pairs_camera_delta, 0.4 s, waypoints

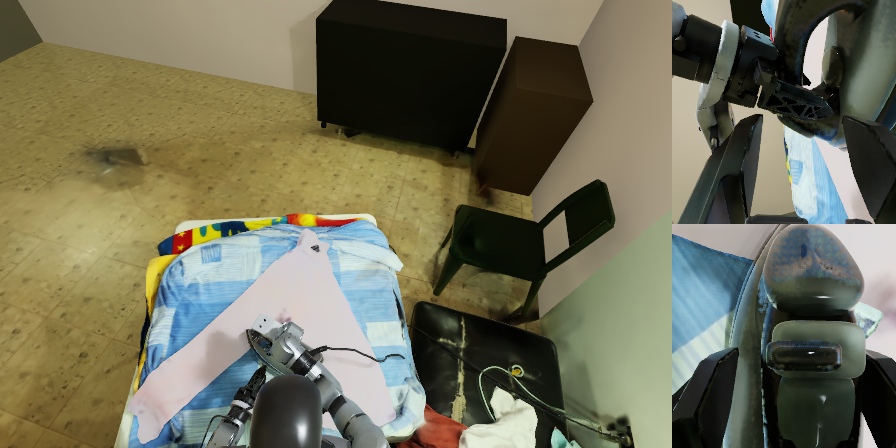R -186 353 1019, -42 39 82, 49 -66 57, 58. L -195 404 919, 35 -52 78, -15 79 60, 46. Camera 1107, 3 -63 -78

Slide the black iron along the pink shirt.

R: position x=+8 y=-45 z=-61 rotation rx=+11.4 ry=-16.3 rz=+13.5 grip=+1 | L: rotation rx=+0.0 ry=-0.1 rz=+0.0 grip=+1
